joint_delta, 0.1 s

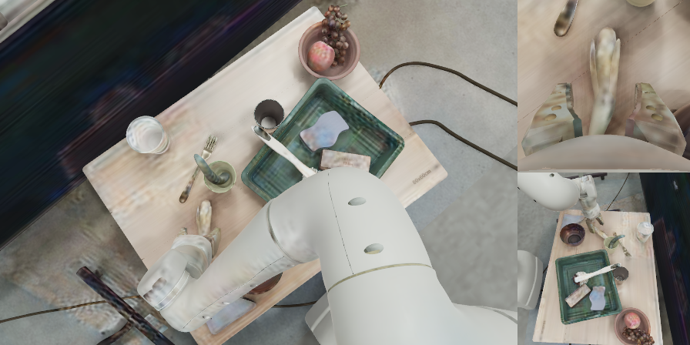R joints 32 51 41 88 -57 65 -225, 570 205 48, 24 -19 -95, -63 -78 0, 69. Camera 535 35 888, 8 -5 -100, -63 -78 -1

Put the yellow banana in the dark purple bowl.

R502514496497490493506501
